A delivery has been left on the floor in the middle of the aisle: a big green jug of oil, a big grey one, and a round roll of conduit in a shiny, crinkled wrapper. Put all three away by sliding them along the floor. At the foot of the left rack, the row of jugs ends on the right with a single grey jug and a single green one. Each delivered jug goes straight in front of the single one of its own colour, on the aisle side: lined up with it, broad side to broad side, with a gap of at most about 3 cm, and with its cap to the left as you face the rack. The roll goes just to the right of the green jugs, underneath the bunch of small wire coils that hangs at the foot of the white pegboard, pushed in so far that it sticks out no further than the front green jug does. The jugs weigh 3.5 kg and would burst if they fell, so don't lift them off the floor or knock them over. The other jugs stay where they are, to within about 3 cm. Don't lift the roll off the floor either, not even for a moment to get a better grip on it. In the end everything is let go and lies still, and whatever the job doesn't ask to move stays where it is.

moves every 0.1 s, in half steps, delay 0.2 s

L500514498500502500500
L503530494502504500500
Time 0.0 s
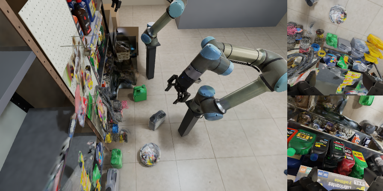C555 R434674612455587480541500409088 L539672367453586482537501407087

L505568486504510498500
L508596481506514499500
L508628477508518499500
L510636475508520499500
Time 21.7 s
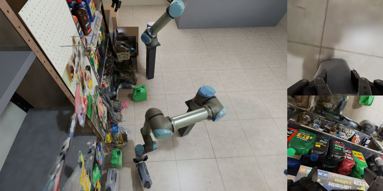C555 R434674612455587480541500409088 L498900330504599486598499522049

hold
L508500505498508500500
L511500511496518500500
L532500527490546499500
L547502540486566499500
L577506537484584501520
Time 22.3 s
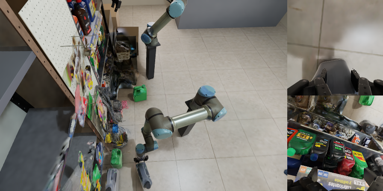C555 R434674612455587480541500409088 L500900331502599483599500511049

L588510524486588503520
L597514489488592505538
L596514460487592507526
L579514419489590509518
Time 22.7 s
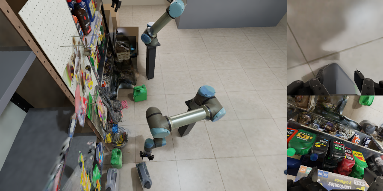C555 R434674612455587480541500409088 L515901336488596476590500457069

L561512397489588509509
L530510390493574507500
L514508405495560508500
L502506436498540504500
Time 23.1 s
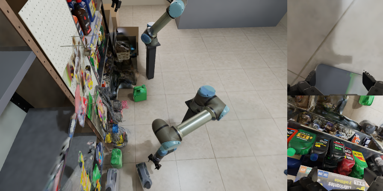C555 R434674612455587480541500409088 L526903319471594481554500416087

L500502458498526504500
L501504486500512502500
L501502492
hold
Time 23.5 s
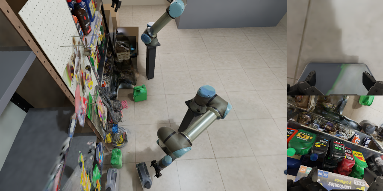C555 R434674612455587480541500409088 L526904309465593486536500407087

hold
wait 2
L488504495500502498500
L477506488500504498500
L467506483
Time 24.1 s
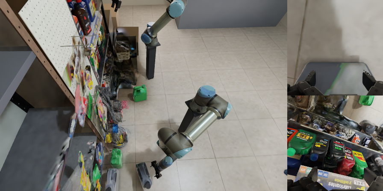C555 R434674612455587480541500409088 L526904309465593487535500406087

L463502485
L469502489
L473502492
L477500492
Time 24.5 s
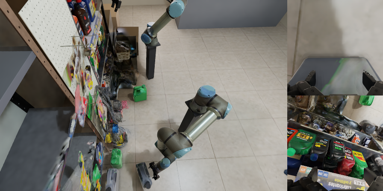C555 R434674612455587480541500409088 L520905306465593488534500406087

L473500492
L467500489500502500500
L459498484
L455498484500504502500
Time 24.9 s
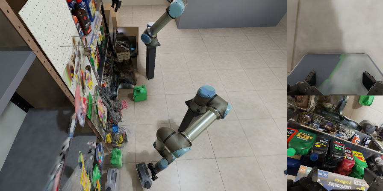C555 R434674612455587480541500409088 L516905304466593488534500406087

L457498486500504502500
L455498484500506502500
L457498484500508500500
L457498484500508500500
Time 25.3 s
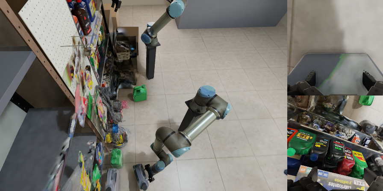C555 R434674612455587480541500409088 L509905301465593489532500405087

L457498484498508500500
L455498484498508502500
L455498482500510502500
L457498484500512500500
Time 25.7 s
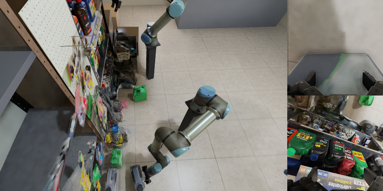C555 R434674612455587480541500409088 L501905298464593490527500404087

L457498484500512500500
L459498484500512500500
L457498484500514502500
L459498484500516502500
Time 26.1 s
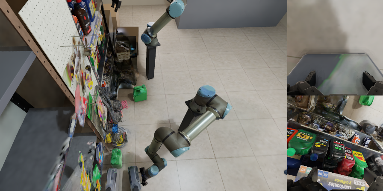C555 R434674612455587480541500409088 L494906295464593493520500402087

L459498484500516500500
L459498484500516500500
L459498484500516500500
L457498490500512502500
